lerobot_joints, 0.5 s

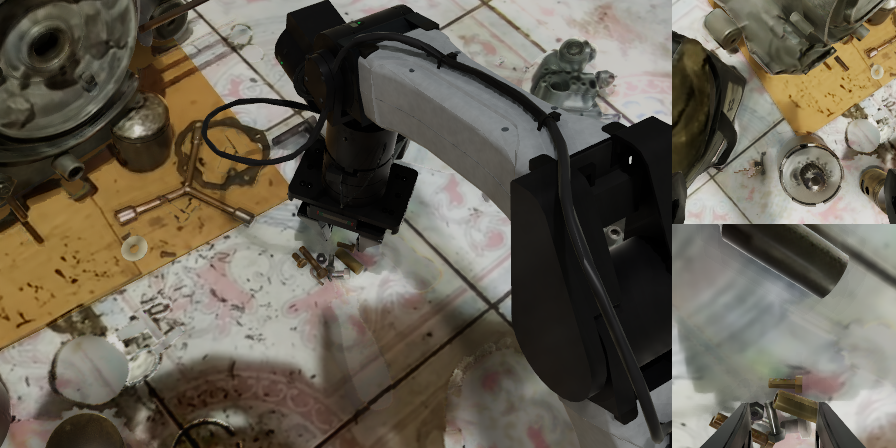R joints 27 131 107 -67 0 49, 389 -80 34, -2 0 -100, -37 -93 1, 33. L joints 12 78 97 -84 7 11, 275 316 299, 44 -4 -90, -2 -100 3, 98. Camera -9 -5 714, 51 -8 -85, -4 -100 7
{"right_j1.pos": 27.1, "right_j2.pos": 131.0, "right_j3.pos": 106.7, "right_j4.pos": -66.7, "right_j5.pos": -0.5, "right_j6.pos": 48.5, "right_grip.pos": 33, "left_j1.pos": 11.7, "left_j2.pos": 77.8, "left_j3.pos": 97.1, "left_j4.pos": -84.4, "left_j5.pos": 7.2, "left_j6.pos": 10.7, "left_grip.pos": 100}

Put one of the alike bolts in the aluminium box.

{"right_j1.pos": 26.9, "right_j2.pos": 131.7, "right_j3.pos": 103.7, "right_j4.pos": -63.3, "right_j5.pos": -0.1, "right_j6.pos": 48.1, "right_grip.pos": 33, "left_j1.pos": 11.7, "left_j2.pos": 77.8, "left_j3.pos": 97.1, "left_j4.pos": -84.4, "left_j5.pos": 7.2, "left_j6.pos": 10.7, "left_grip.pos": 100}
